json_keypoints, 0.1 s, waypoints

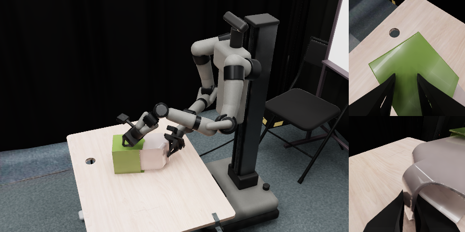R 397 172 70, 69 65 -34, 69 -73 0, 14. L 571 122 154, 40 -47 -78, -77 -63 -1, 39. Camera 846 1495 1245, -28 -77 -56, -94 34 0
{"right": {"points": [314.3, 94.7, 110.7, 385.0, 184.4, 70.4, 408.1, 159.9, 70.3]}, "left": {"points": [522.9, 178.8, 248.2, 548.2, 103.5, 153.6, 593.6, 140.6, 154.4]}}

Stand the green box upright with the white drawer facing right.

{"right": {"points": [313.0, 96.4, 111.2, 387.3, 181.4, 69.4, 401.2, 167.0, 69.5]}, "left": {"points": [520.9, 177.1, 240.3, 544.0, 101.8, 144.9, 590.6, 139.9, 145.0]}}
